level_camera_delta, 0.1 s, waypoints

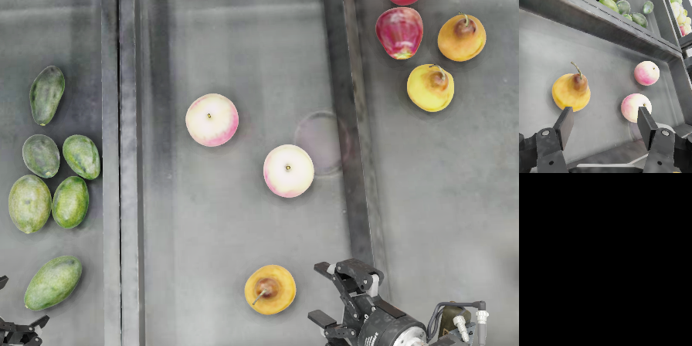R 80 1109 161, -61 60 52, 9 -60 79, 70. L -334 1164 154, 43 77 48, -75 0 66, 80. Camera 1274, 0 96 28, 100 0 0

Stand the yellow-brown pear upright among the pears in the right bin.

R484510493475520514501 L500500502500500499499
